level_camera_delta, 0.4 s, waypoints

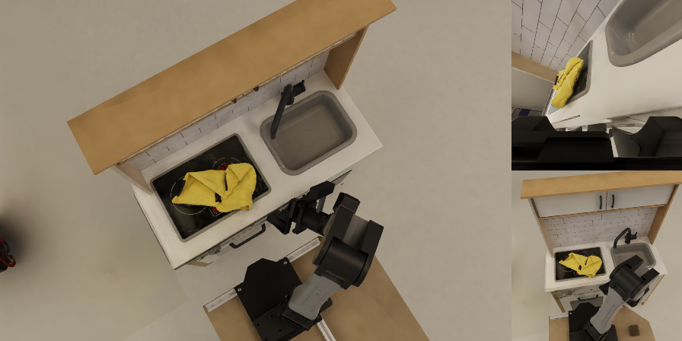R 60 1222 152, -78 41 46, 59 73 34, 59. Camera 1182, 0 97 23, 100 0 0

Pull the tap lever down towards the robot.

R502501500500501500499
